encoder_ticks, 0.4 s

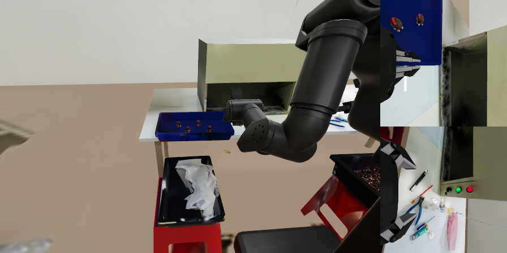R joints 32 -8 -2 -137 -6 46 5, 361 -226 107, 81 13 -58, 15 -99 -1, 107. L joints 24 21 6 -118 22 37 4, 402 312 49, 80 -1 -60, -2 -100 -1, 12. Camera -414 577 495, 86 -6 -51, -7 -100 0
2407,1957,2020,490,1982,2568,2109,107,2317,2284,2113,703,2298,2466,2098,12

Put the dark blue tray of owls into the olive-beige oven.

2407,1957,2020,490,1982,2568,2109,107,2305,2274,2050,686,2303,2476,2160,0
